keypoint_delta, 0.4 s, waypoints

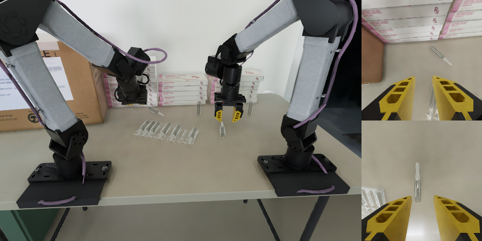R 167 355 676, 0 100 0, 100 0 -10, 40. L -168 321 745, -2 73 68, 100 0 3, 32. Camera 411, 0 47 88, 100 0 0

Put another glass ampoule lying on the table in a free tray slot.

R488499484495500503504500497 L493495517484505500476504487
